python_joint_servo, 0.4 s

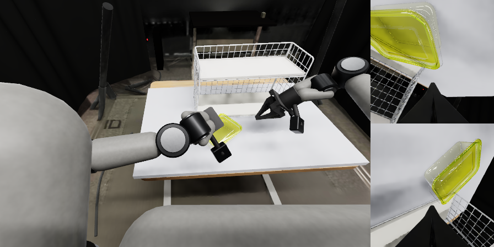R joints -24 49 -5 -97 -60 -89 -28, 482 -197 103, 9 62 -78, -18 78 60, 0. L joints -35 49 -71 -143 -87 23 -82, 433 6 98, 61 -4 -79, -41 83 -36, 0. Torso joints 360. Base. Camera 64 58 500, 70 0 -72, 0 -100 0
right.servo_j([-0.415, 0.855, -0.086, -1.685, -1.052, -1.560, -0.496])
right.gripper.move(0.000)
left.servo_j([-0.610, 0.850, -1.244, -2.489, -1.526, 0.399, -1.434])
left.gripper.move(0.000)
torso.move(0.360)
base.move(0.000, 0.000, 0.000)

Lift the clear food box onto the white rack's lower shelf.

base.move(0.008, -0.010, 0.012)
